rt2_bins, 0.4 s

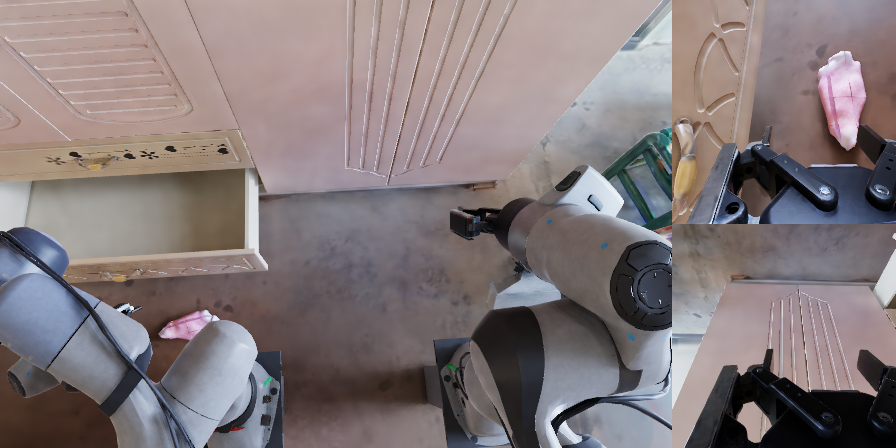R 247 -202 805, 50 1 -86, -1 100 0, 88. L 192 594 176, 43 -46 -77, -89 -12 -43, 88. Camera 31 47 1445, 31 -1 -95, -7 -100 -1

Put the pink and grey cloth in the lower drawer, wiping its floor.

0 128 128 128 128 128 128 1 121 123 120 114 160 117 0
